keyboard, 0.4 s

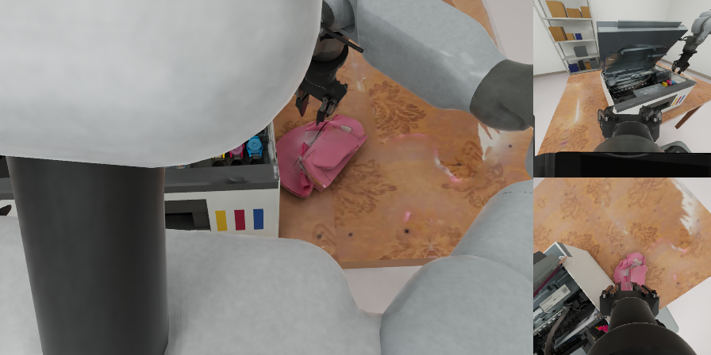R 75 899 673, -4 99 9, 82 9 -56, 31. L -395 795 455, 31 56 77, 93 -2 -36, 89. Camera 1028, 0 85 52, 100 0 0

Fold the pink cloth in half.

R> d15 f1 s11 i5 e1 j6 x1
